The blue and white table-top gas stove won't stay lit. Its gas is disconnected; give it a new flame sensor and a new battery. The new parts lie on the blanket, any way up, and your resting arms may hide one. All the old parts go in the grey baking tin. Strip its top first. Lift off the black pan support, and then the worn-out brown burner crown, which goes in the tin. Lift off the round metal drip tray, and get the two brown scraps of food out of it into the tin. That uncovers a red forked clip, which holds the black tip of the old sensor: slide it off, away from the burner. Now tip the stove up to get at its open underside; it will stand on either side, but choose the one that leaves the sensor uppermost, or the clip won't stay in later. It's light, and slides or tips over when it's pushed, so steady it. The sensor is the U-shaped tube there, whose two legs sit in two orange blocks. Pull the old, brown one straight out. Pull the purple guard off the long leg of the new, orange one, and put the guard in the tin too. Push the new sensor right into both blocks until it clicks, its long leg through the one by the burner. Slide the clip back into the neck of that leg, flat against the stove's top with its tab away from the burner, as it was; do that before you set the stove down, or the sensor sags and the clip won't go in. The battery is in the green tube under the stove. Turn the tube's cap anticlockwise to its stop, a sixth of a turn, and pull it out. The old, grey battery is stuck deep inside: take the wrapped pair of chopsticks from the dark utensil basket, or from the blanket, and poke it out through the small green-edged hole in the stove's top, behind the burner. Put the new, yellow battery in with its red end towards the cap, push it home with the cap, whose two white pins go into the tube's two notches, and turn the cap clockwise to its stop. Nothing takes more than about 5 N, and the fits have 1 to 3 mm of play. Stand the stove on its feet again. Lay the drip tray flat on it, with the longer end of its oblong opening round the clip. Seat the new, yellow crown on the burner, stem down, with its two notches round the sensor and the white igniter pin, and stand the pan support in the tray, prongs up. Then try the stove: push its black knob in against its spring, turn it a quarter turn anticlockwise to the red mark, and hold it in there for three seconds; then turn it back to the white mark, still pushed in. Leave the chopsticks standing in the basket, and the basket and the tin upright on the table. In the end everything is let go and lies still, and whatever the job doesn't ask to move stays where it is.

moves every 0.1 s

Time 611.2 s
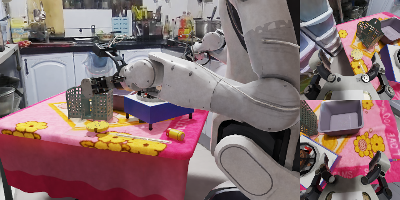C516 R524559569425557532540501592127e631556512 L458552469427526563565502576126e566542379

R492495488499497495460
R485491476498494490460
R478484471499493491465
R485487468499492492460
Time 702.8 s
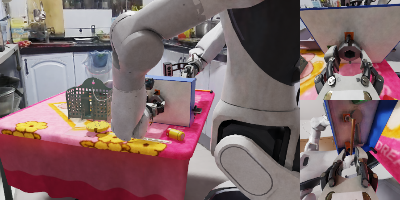C516 R536564524460528413507596528026e611488578 L510577507536496593593502464061e495512405

hold
hold
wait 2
R499505495496501500500
R497509491494502500500
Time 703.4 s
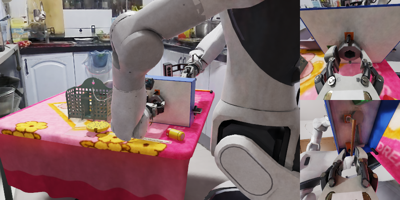C516 R535565523459525412507597524026e611489578 L510577507536496593593502464061e495512405

R498511491496501499500
R496506492
R495503493e503510499
R496501493e505510500
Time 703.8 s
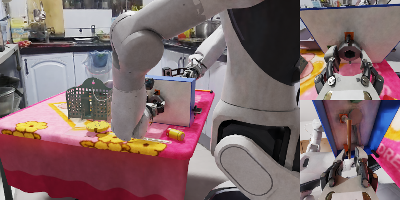C516 R534568520459523412508597522026e610493577 L510577507536496593593502464061e495512405

R496500494
R496501493
R496501493
R497501493
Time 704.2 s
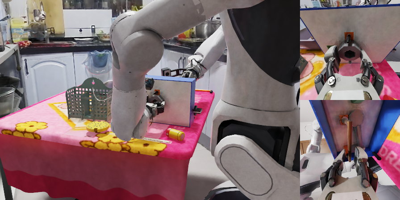C516 R533568518459523412508597522026e610495577 L510577507536496593593502464061e495512405

R498501496500500500474e502505500
R499500498500500500474e504505500
R499499500499501501486
R499499500500500501491
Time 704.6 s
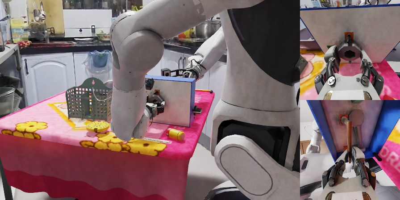C516 R533569517459523412508597521010e611496577 L510577507536496593593502464061e495512405

R499499500500500500491
R499499500500500500491
hold
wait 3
R505500514
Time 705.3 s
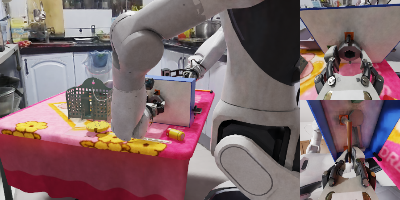C516 R533568518459522412508597521010e611496577 L510577507536496593593502464061e495512405

R510500528
R507502524
R507502524
R511502531
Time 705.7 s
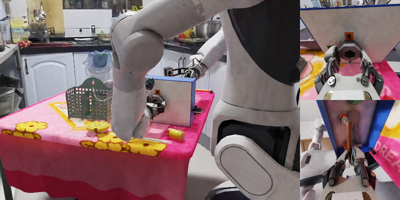C516 R537568527459522411507598521010e614496578 L511577508537496593593502464061e495512405

R508503525e512506500
R507502523e511507500
R510501529
R507502524
